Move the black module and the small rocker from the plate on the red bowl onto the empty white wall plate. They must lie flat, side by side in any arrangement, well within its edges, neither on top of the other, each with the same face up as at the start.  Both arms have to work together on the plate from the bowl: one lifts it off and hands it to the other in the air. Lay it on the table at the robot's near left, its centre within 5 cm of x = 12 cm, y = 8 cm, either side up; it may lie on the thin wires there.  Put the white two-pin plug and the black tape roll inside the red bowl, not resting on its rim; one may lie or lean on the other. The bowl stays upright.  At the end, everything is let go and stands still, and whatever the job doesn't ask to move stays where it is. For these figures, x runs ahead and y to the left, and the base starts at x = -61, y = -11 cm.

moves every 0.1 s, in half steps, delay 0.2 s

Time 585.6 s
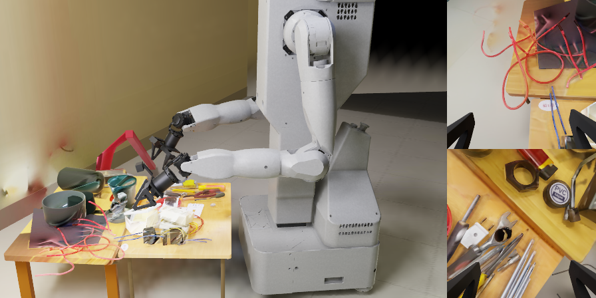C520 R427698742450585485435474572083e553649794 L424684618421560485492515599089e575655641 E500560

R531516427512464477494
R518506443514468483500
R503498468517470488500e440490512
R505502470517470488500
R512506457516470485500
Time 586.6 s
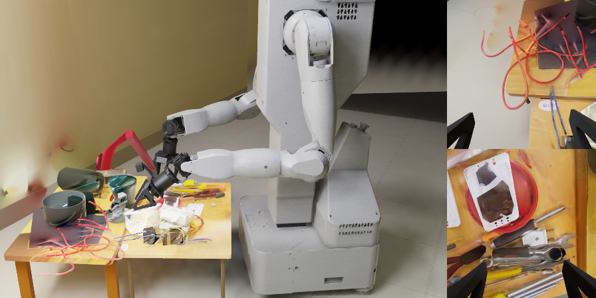C520 R441703717489599493402491517069e532646787 L424684618421560485492515599089e575655641 E500560

R501508468509482493500e482506460
R494514483504492498500e502512464
R499526488500498500500
R515538489500496496500
R513532493
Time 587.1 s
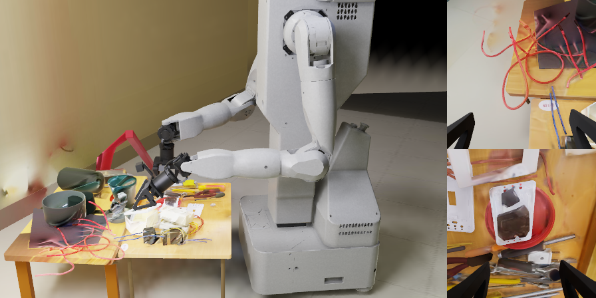C520 R442705707497600499400497500065e524645779 L424684618421560485492515599089e575655641 E500560

R505518494
R500514496e514512479
R501514494e517514476
R507520493
R511522493
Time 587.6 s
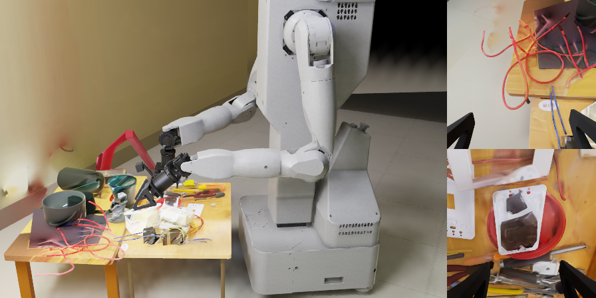C520 R443710707499600500400499499065e526647776 L424684618421560485492515599089e575655641 E500560

R504520496
R502512498
R502506496
R502502496
R500502496
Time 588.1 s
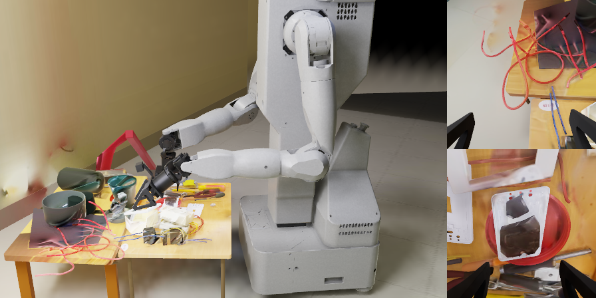C520 R443713707499600500400499499065e527648774 L424684618421560485492515599089e575655641 E500560

R500502496e505506490
R500502498
R504504496
R502504500
R498504502
R498502502
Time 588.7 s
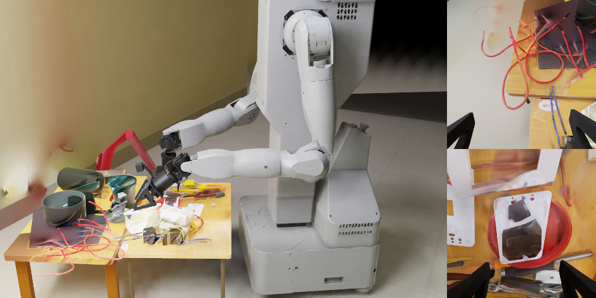C520 R444713706499600499400499499065e528648773 L424684618421560485492515599089e575655641 E500560

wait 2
R500504500
R502516502
R504528502
R506536501
R508538499
R506534497
R504530498e513510475
R502526498e513510473
